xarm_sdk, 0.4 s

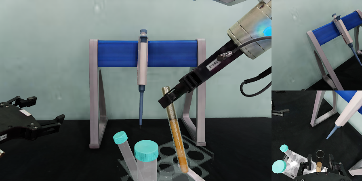R 590 -25 170, 38 59 -71, 84 -55 -1, 42. L 596 232 133, 95 -31 -7, -31 -87 -38, 69. Camera 275 39 275, 96 2 -29, 2 -100 0
right.set_servo_cartesian([590.0, -25.4, 169.6, -179.5, -44.8, 56.3])
right.set_gripper_position(514)
left.set_servo_cartesian([595.7, 231.7, 133.4, -100.5, -67.0, -98.5])
left.set_gripper_position(850)

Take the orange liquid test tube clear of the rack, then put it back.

right.set_servo_cartesian([592.3, -19.2, 164.3, -179.4, -44.8, 56.3])
right.set_gripper_position(0)
